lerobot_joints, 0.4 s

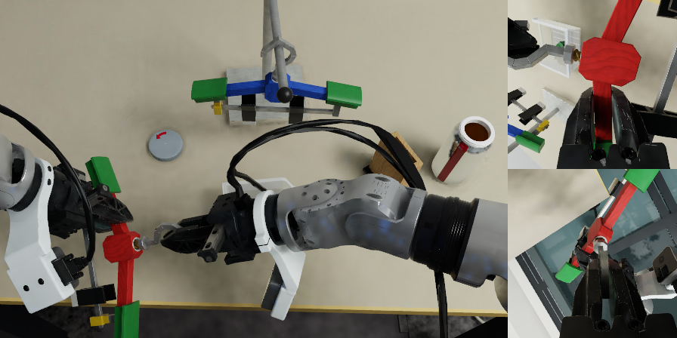R joints -85 -47 84 -7 -68 -24 -14, 253 84 156, 0 89 -46, -85 25 47, 5. L joints -72 68 -64 30 -13 -71 -72, 283 149 134, 6 -53 -84, -22 82 -53, 14. Camera 68 -2 670, 46 0 -89, 0 -100 0
{"right_j1.pos": -85.4, "right_j2.pos": -46.6, "right_j3.pos": 84.2, "right_j4.pos": -6.9, "right_j5.pos": -68.2, "right_j6.pos": -23.5, "right_j7.pos": -14.1, "right_grip.pos": 6, "left_j1.pos": -71.7, "left_j2.pos": 67.9, "left_j3.pos": -63.6, "left_j4.pos": 29.7, "left_j5.pos": -12.9, "left_j6.pos": -70.8, "left_j7.pos": -71.8, "left_grip.pos": 17}

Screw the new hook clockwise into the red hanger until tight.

{"right_j1.pos": -84.9, "right_j2.pos": -46.2, "right_j3.pos": 83.6, "right_j4.pos": -4.4, "right_j5.pos": -55.0, "right_j6.pos": -27.6, "right_j7.pos": -10.0, "right_grip.pos": 0, "left_j1.pos": -71.8, "left_j2.pos": 67.7, "left_j3.pos": -63.6, "left_j4.pos": 29.7, "left_j5.pos": -12.9, "left_j6.pos": -70.8, "left_j7.pos": -71.9, "left_grip.pos": 0}
